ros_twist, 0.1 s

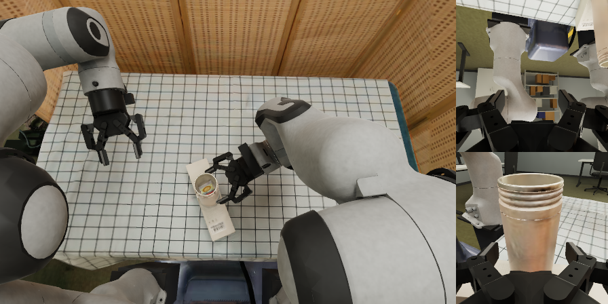R 311 31 142, -46 83 -32, 87 49 1, 85. L 338 246 299, -86 -25 -45, 29 -96 0, 68. Camera 149 -17 863, 36 1 -93, 5 -100 1

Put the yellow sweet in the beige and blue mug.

right_twist: {linear: {x: 0.041, y: -0.072, z: 0.034}, angular: {x: 0.00, y: 0.00, z: 0.00}}
right_gripper: {position: 0.085}
left_twist: {linear: {x: 0.000, y: 0.000, z: 0.000}, angular: {x: 0.00, y: 0.00, z: 0.00}}
left_gripper: {position: 0.068}
